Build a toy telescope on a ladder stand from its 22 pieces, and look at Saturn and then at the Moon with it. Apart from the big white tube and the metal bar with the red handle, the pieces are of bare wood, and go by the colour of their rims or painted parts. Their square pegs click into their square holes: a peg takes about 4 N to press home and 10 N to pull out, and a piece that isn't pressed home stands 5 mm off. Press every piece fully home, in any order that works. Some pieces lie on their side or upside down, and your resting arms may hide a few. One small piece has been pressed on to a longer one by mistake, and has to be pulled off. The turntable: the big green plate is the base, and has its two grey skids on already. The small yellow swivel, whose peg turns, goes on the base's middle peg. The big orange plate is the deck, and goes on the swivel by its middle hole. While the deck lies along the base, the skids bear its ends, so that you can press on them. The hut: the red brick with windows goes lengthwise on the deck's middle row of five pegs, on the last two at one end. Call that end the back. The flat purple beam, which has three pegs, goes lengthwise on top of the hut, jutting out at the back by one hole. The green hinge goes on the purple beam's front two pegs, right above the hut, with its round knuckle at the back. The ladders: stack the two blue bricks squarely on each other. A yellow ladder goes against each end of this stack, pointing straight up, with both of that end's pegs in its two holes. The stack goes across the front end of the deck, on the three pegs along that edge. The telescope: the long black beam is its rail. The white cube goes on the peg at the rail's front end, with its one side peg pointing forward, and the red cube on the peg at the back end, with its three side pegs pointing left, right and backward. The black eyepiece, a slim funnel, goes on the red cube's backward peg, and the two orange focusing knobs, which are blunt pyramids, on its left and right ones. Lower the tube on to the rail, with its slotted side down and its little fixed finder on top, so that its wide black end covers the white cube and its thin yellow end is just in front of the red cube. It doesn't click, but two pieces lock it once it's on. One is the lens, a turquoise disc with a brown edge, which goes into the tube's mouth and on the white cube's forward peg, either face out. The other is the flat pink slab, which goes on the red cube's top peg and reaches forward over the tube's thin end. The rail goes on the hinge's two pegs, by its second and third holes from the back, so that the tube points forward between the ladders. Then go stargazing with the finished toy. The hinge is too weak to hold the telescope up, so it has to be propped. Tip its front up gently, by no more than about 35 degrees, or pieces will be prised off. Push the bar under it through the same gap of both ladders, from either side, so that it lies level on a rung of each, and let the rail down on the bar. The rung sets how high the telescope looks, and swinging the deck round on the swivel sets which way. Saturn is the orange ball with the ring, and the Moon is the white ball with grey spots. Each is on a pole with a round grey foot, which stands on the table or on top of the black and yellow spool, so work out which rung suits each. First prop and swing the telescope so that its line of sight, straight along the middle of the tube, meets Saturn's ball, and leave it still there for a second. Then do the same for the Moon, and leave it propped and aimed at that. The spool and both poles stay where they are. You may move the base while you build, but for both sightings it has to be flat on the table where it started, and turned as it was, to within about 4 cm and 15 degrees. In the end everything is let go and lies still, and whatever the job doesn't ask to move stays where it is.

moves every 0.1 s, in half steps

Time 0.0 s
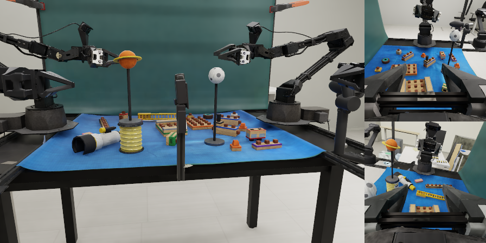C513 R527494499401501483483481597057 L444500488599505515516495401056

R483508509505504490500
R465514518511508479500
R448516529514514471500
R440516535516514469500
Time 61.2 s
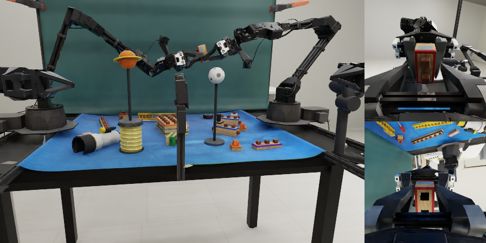C513 R515500509414550509485492401031 L517494509595470488485490402052

L502496498
hold
L500494498
L500496500
L500496500
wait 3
L498498500500500500468
L498498500500500500468
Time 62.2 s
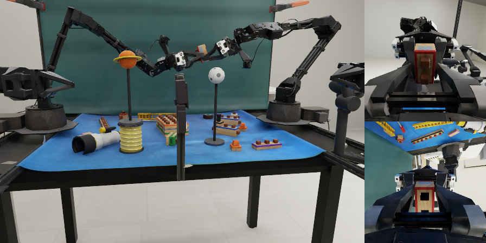C513 R515500509414550509485492401031 L517494509595470488485490402035

L498496500500500500480
L498496500500500500490
L498496500500500500490
L498496500502500500490
L498496500
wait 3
R500502500500498498514
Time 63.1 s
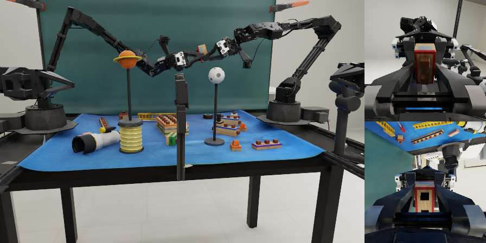C513 R515500509414550509486493401032 L517494509595471488485490402031

R500500498500498500513
R498500500500500500509 L498496502
L498496502
hold
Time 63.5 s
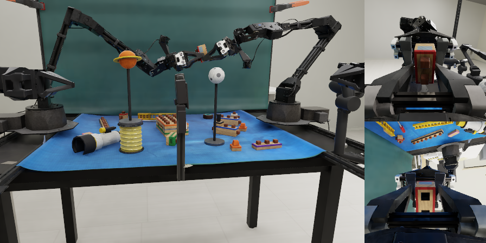C513 R515500509414550509486493401042 L517494509595471488484491402031

hold
R514492497
R528484498
R544474494
R553468489
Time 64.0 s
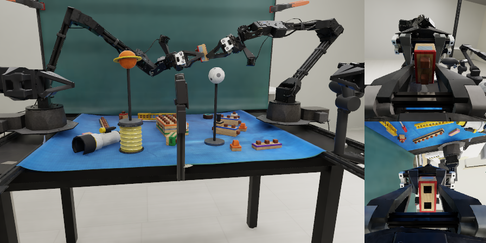C513 R521497509414550509485492401042 L517494508595470488484491402031

R559466489
R559466489
R538478492
R516490495
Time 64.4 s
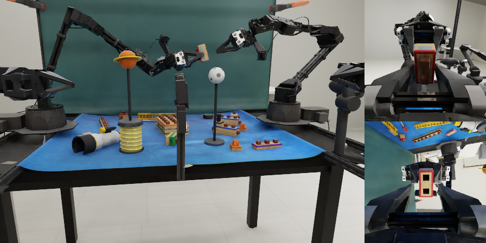C513 R529492508414550509486492401042 L517494508595470488484491402031

R504498498
hold
hold
hold
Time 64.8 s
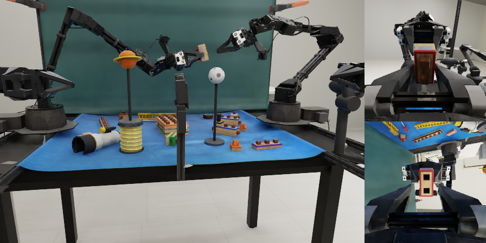C513 R530492508414550509486493401042 L517494508595470488484491402031

hold
hold
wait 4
R512494499494504498500 L484508505500498500490
R524490497488508495500 L465516508502496502490
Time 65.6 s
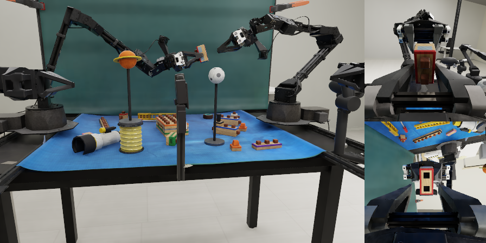C513 R531491508415551509484491402042 L516495508595471488484490402031

R526492493478514493500 L482512505512486507490
R520498495470520490500 L504508504519476511490
R516502495467522488500 L522510493523472519490
R516504495467524486500 L529514476525476523490
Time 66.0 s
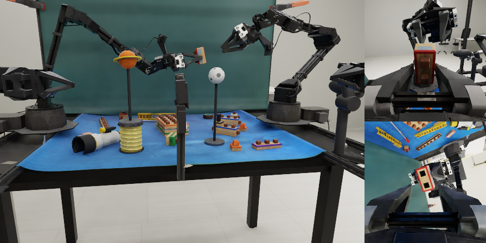C513 R534490507419557509471474408042 L516497510598479499500502400031

R516510493469524484514 L529522476525480527490
R517508489469524484514 L527528485522482529490
R517508489469524484508 L522530497522486529490
R519508487469524484500 L520528499522488531490
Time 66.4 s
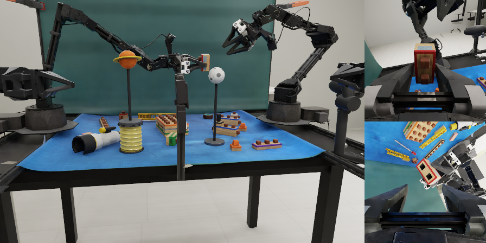C513 R537491505425566509455460420055 L519504508600499508508518402031

R519508487469526484500 L516532499524490533490
R519508485469526482500 L512532497524492533490
R521508485471526482500 L508536496522496535490
R523506485471528482500 L504538496522498535490
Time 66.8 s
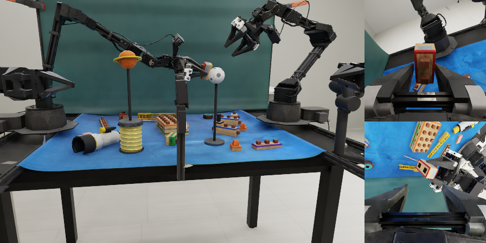C513 R541492503433574508438451438056 L520513509597520514507534406031

R525506483471528480500 L500536498522498537490
R525504481471528480500 L496538496522500537490
R527504481473528480500 L494534496520502537490
R529504482473528480500 L494534498520504537490
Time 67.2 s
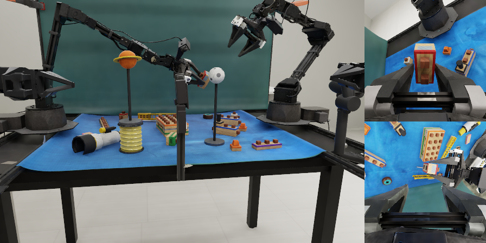C513 R545492500443582505424449460056 L518521509589541518497547412031

R529502478475530479500 L492532500520506535490
R529502478475530479500 L492530500520508533490
R531504476477530479500 L490532499518510533490
R533502476477530479500 L490534499516512535490
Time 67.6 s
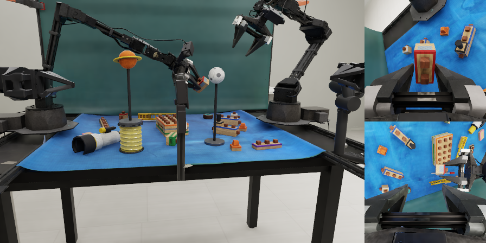C513 R550492497454589503412455484056 L514526510580557520481556419031

R536500472479530477500 L486538499514512535490
R536498470479530475500 L482542499514512537490
R538498468481530475500 L478544497514514539490
R538500468483530475500 L476544499512514539490
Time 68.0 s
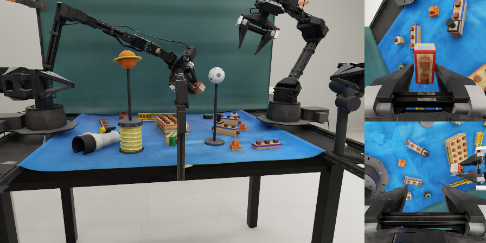C513 R556492492467594500406467508056 L509531510567571521462557427031

R540498462485530475500 L472542496510516539490
R542498460485532473500 L470540496510516541490
R547498457487532473500 L466538496508516540490
R549500455491532473500 L464536494508518540490
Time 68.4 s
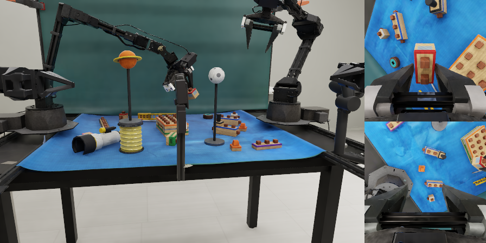C513 R563491485481598498406483531056 L502536510551584519443550435031

R553502447495532474500 L462534496506520538490
R555506439497530474500 L462532496504520538490
R558510435501526476500 L462530498502520538490
R558514437503522480500 L462530504500520536490
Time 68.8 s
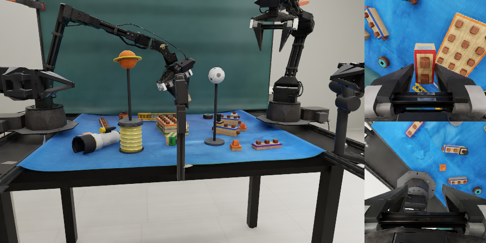C513 R572493474495600500413496550056 L495539509534593516424537446031

R543510454503512488500 L474524505499514526490
R523506479500504494500 L469524512497516526490
R510500495 L461526516496520532490
L457534524492522534490
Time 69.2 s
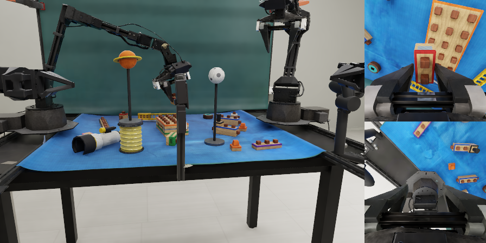C513 R575494470499600501415498553056 L488541509520597511413523456031

R504498500 L461534524490520530490
L471530524491514522490
R504500502 L479532517493510516490
L485534513495508512490
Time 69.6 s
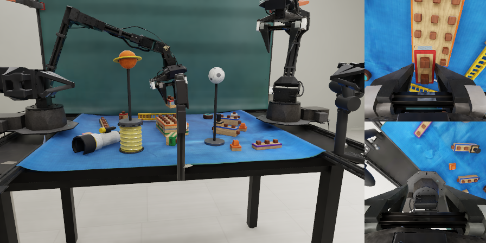C513 R576494470499600501415499553056 L483544512511599505407512465031

L487536509495506510490
L487534509495506510490
L485536509495504512490
L483536509495504512490
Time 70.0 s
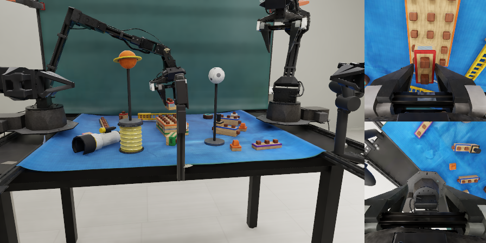C513 R576494470499600500415499553056 L482547513508600503406509468031

L486536507495504512490
L486532507495504510490
L488530505496502508490
L490524505498500508490
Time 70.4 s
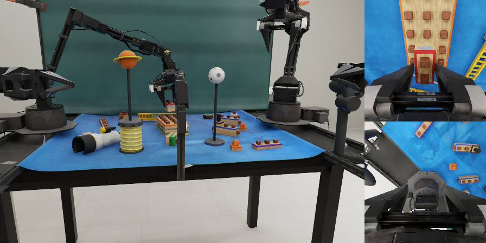C513 R576494470499600500415499553056 L481548514507600501405507470031

L492524504498498508490
L492522504498500508490
L494520506
L494520504
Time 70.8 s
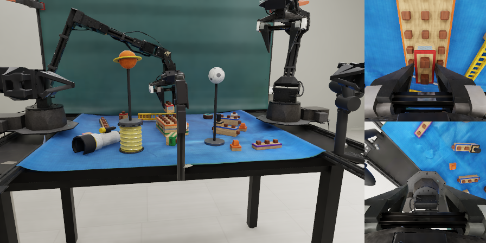C513 R576494470499600500415499553056 L480550514505600501405505470031

L496512504
L500504502
hold
hold
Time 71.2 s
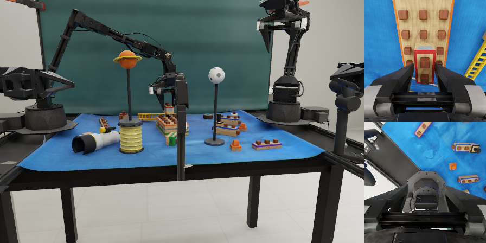C513 R576494470499600500415499553056 L480551514503600500405503470031

hold
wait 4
L498504506500498504490
L497510510498496506490
L495512510498496508490
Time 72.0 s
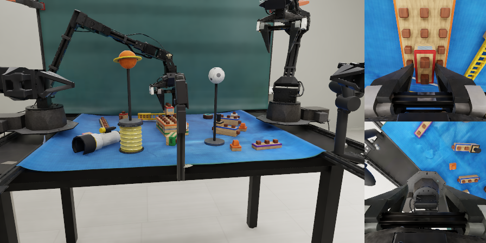C513 R576494470499600500415499553056 L480552515501600500405501470031

L498508506
L498508500
L500508498
L500508498
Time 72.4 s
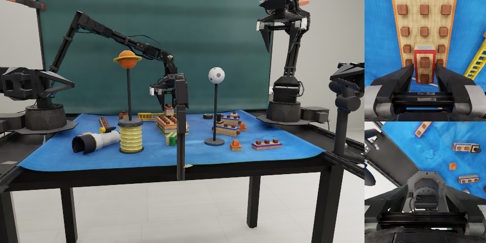C513 R576494470499600500415499553056 L480553516500600499405499469031

L500510498
L500508498
L498506496
L496506498
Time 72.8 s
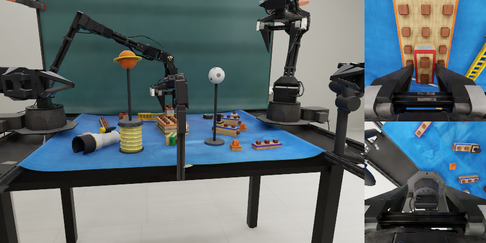C513 R576494470499600500415499553056 L480554516500600499405500469031

L496506498
L496506498
L496504498
L496504498
L496506496
L496506496
L498504498
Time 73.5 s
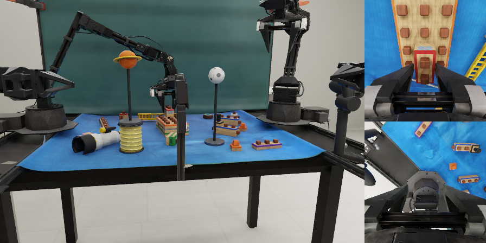C513 R576494470499600500415499553056 L480554516500600499405500469031

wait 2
L500502498
L500508498
L500510500
L500512500
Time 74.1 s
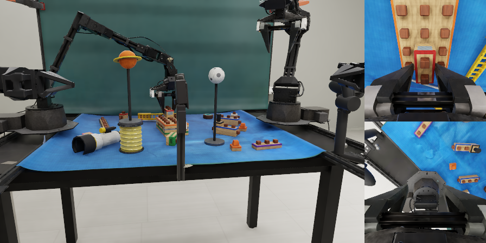C513 R576494470499600500415499553056 L480555516500600499405500468031

L500514500
L500516500
L500520500
L500522500
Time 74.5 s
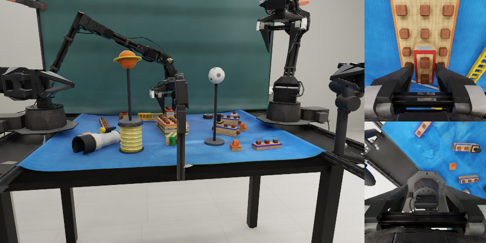C513 R576494470499600500415499553056 L480556516500600499405500468031

L500520500
L500516500
L500512500
L500512500
L500512500
L500514500
L500504500
L500494500
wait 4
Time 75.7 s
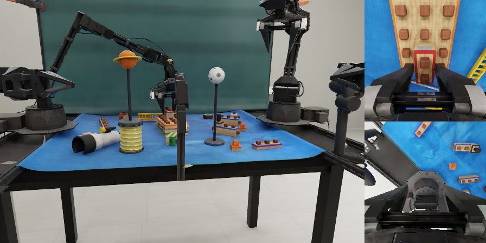C513 R576494470499600500415499553056 L480557516500600499405500468031

hold
hold
hold
L504498500
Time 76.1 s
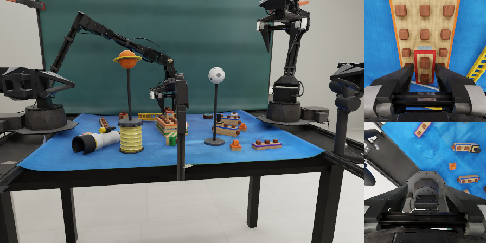C513 R576494470499600500415499553056 L480557516499600499405499468031

L502496500500500498514
L502500500500500500513
L502500500500500498509
hold
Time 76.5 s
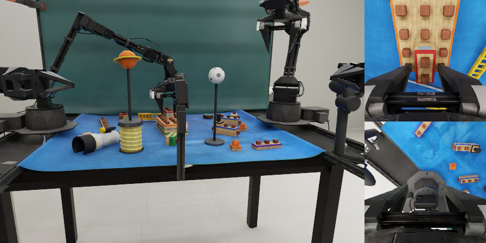C513 R576494470499600500415499553056 L480557516499600499405499468042

hold
hold
R501518488500508500500 L498478498
R499536474500514500500 L498456498
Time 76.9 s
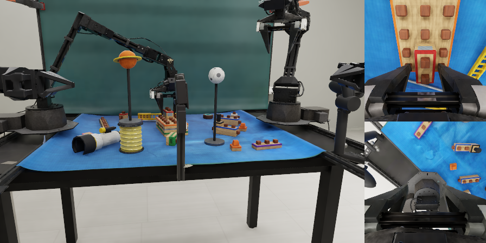C513 R576495469499600500417499556056 L479556516499600499405498468042

R502558462502520500500 L492430492500494500514
R506568456502522498500 L491412483502488496514
R508566460500520498500 L489414483502488494508
R508568464500520500500 L482420471502486494500
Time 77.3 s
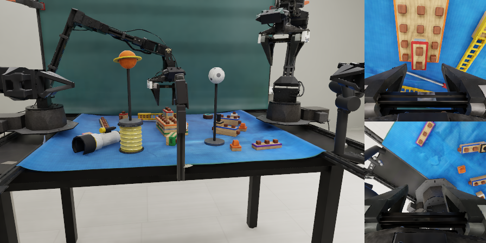C513 R576506463499600500426499567056 L477545514498600499408498462055

R508572466500522500500 L470424462502482496500
R508576464502522500500 L460426456500480498500
R507552476502514500500 L470450466500488498500
R507552478500514500500 L466454468500488498500
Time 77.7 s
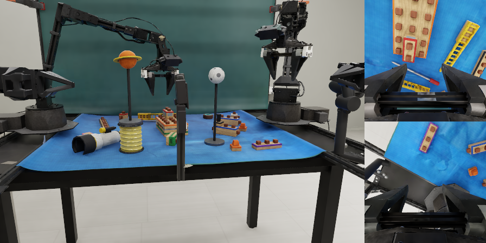C513 R577517457499600500436500576056 L472535508500600499412499452055

R505564478500520500500 L458450464500482500500
R505576476500524498500 L450442457500478500500
R505552484500516498500 L464458466500486500500
R499552488500516500500 L460462468500486498500
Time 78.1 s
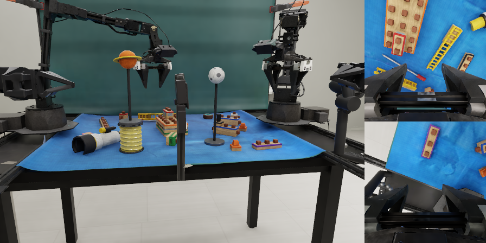C513 R576527454500600500446500584056 L465527503500600499419499442055

R495564488502520500500 L450460463500482498500
R491576485502524500500 L442452459500478500500
R495554490500516500500 L460468468500486500500
R488554495500516500500 L458472468500486500500
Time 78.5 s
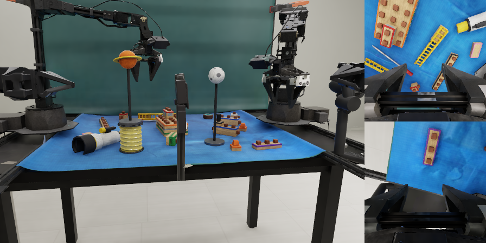C513 R575538451500600500457500590056 L457520498500600499426500433055

R480562499500520500500 L446472465500480500500
R474574501502526500500 L434466458500478502500
R480552503502518500500 L456478471500486502500
R486548505500514500500 L454484467500486502500
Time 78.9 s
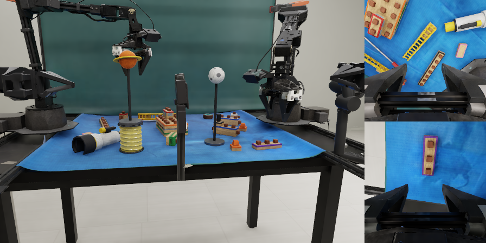C513 R572548451500600500468500595056 L448514492500600500435500424055

R488554507500514500500 L444486461500480502500
R488562507500516500500 L435482452500476500500
R492542506500510500500 L454490465498486502500
R496520504 L454496467500486502500
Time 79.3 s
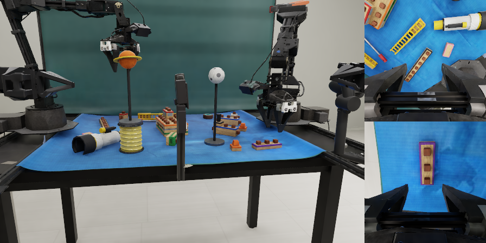C513 R570556451500600500474500597056 L439511486501600499445500416056

R500508504 L446500459500480502500
R502504506 L435498448500476502500
R502502506 L456502463500486502500
R502502506 L458510462500488504500
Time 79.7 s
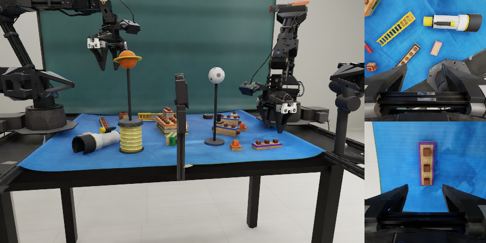C513 R570557451500600500474500597056 L430510479502600499457500410056

L454518455500484504500
L451518449500484504500
L462516460500488504500
L472518466500492504500
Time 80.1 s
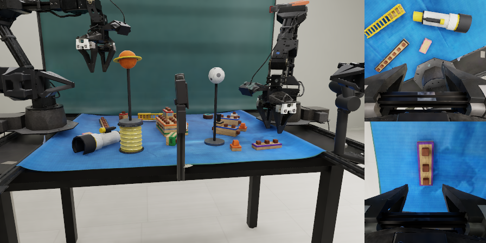C513 R570557452500600500475500597056 L422511471502600499466499406056

L478520471500494504500
L481520473502496504500
L487518477
L491518481502498504500
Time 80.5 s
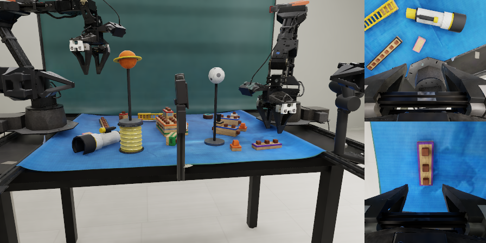C513 R570557452500600500475500597056 L419512467501600498469499405056

L491516485
L491516487502496502500
L493514486
L493516486502498504500
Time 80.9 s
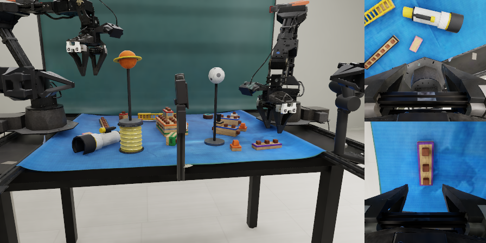C513 R570557452500600500475500597056 L417513464501600498471499404056

L494514492
L498512496
L502510498
L502510498
L502510498
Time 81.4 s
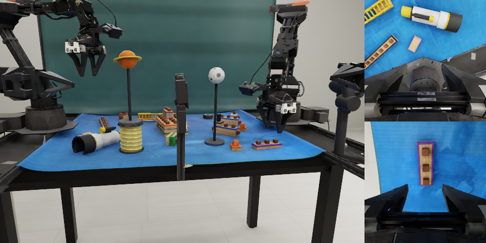C513 R570557452500600500475500597056 L417514464501600498471499404056

L500510500
L502506500
hold
hold
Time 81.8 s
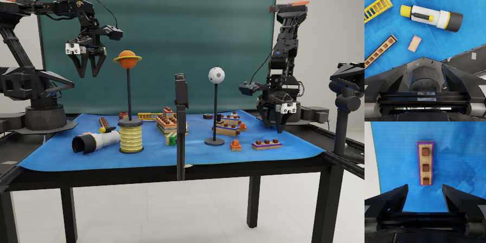C513 R570557452500600500475500597056 L417515463500600499471499404056

hold
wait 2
R498522502500500498496
R496540502
R496542504
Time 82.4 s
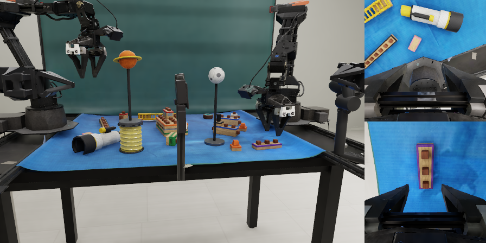C513 R569560452500600500475500597053 L417515463500600499471499404056

R498538504
R502536504
R504532502
R502524502
